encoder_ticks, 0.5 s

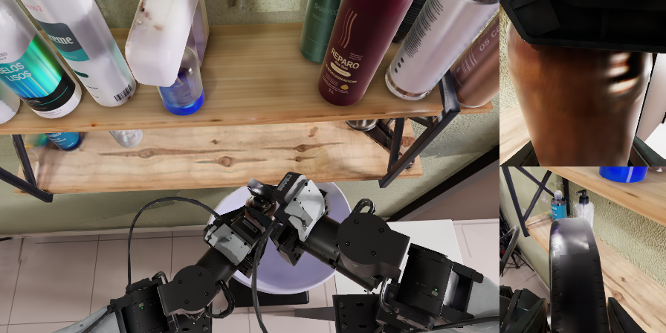R joints 63 43 39 -13 10 2, 165 29 269, 58 76 -30, 80 -60 2, 40. L joints -69 22 8 4 -29 -4, 164 30 184, 76 -63 -14, -64 -77 -1, 49. Camera 12 50 783, 38 -1 -93, -2 -100 0
2766,2540,2488,1899,2163,2069,40,1261,2294,2143,2094,1719,2002,49

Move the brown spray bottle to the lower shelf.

2765,2541,2491,1898,2163,2069,55,1262,2292,2138,2101,1720,2001,6
